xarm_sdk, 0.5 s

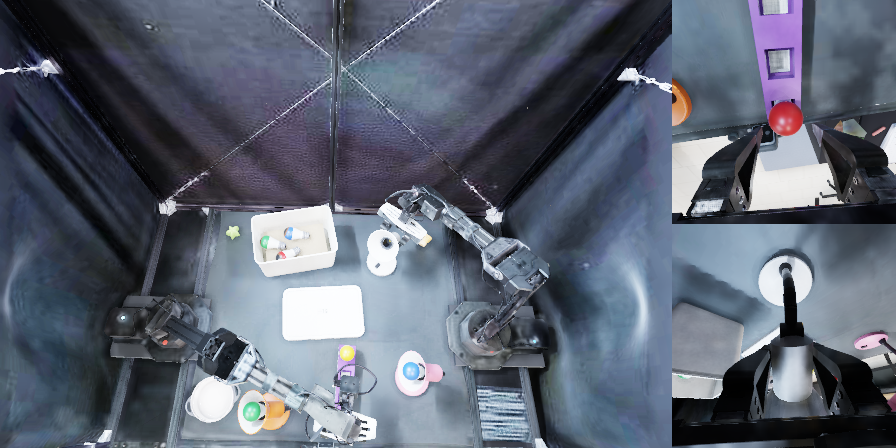R 246 -176 152, -30 25 -92, -65 -76 0, 36. L -262 -44 86, -2 -2 -100, -9 -100 2, 60. Camera -219 6 1230, 44 -1 -90, 2 -100 3
right.set_servo_cartesian([245.8, -176.3, 152.2, 179.7, 23.1, -40.5])
right.set_gripper_position(487)
left.set_servo_cartesian([-261.8, -44.5, 86.1, 178.6, 1.2, -4.9])
left.set_gripper_position(818)

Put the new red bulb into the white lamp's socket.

right.set_servo_cartesian([245.9, -176.2, 152.3, 179.8, 23.0, -40.4])
right.set_gripper_position(0)
left.set_servo_cartesian([-257.4, -43.6, 70.3, 179.7, 0.8, -4.4])
left.set_gripper_position(821)
